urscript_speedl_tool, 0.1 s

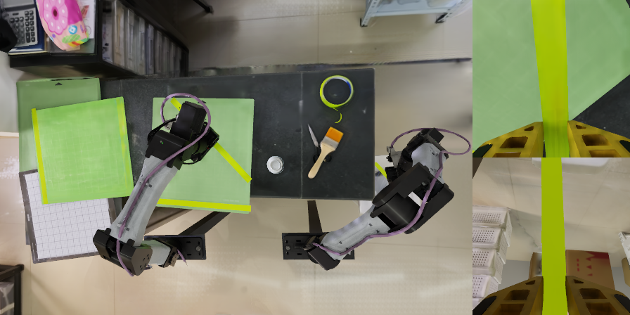R 298 1160 -118, 4 81 -58, 99 5 14, 16. L -267 933 31, 10 99 9, 68 -14 73, 17. Camera 1055, -20 98 -2, 98 20 0

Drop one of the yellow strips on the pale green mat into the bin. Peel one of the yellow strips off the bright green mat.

speedl(in_tool([0.008, -0.002, 0.107, -0.13, -0.38, -0.17]), a=5) # right
rq_move(220) # right
speedl(in_tool([-0.051, 0.054, 0.002, -0.04, -0.01, -0.22]), a=5) # left
rq_move(220) # left
